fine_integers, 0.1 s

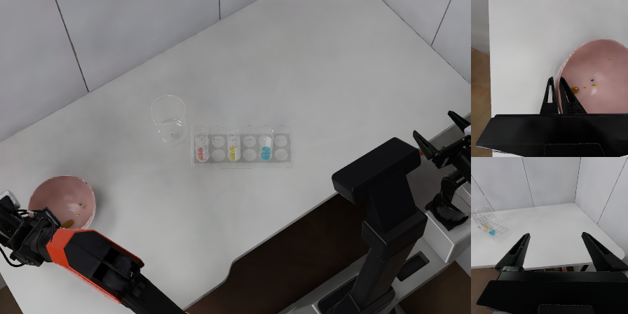R 127 -336 147, 100 -5 -5, -5 -100 -5, 95. L 464 490 48, 64 -16 -75, 2 -97 22, 7. Camera -240 446 1393, 39 -27 -88, -57 -82 0
12697,-33557,14664,-22694,1168,-21675,9463,46403,49002,4826,27578,1359,9963,715

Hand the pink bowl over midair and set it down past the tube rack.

12697,-33557,14664,-22694,1168,-21675,9455,46467,48740,5919,27573,1232,9995,0
